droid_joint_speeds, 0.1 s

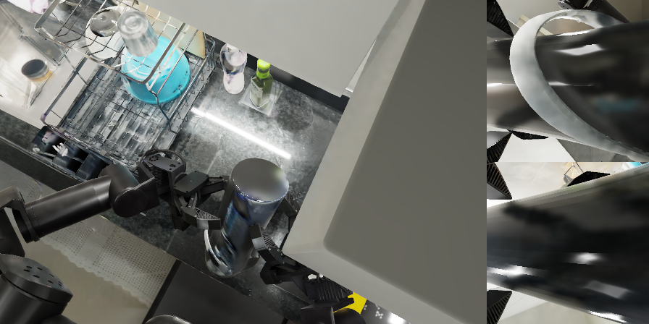R joints -4 -42 49 -112 108 18 -39, 324 36 303, 33 83 45, -82 2 57, 102. L joints -2 50 -35 -101 -105 -2 69, 295 59 258, 4 -91 41, 81 -21 -55, 103. Camera 216 15 1012, 22 12 -97, 47 -88 0

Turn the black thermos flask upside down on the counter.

[-0.01, 0.13, 0.00, 0.38, 0.39, 0.42, -0.59, 0.39, 0.08, -0.22, -0.02, 0.14, -0.56, 0.65, 0.13, 0.38]
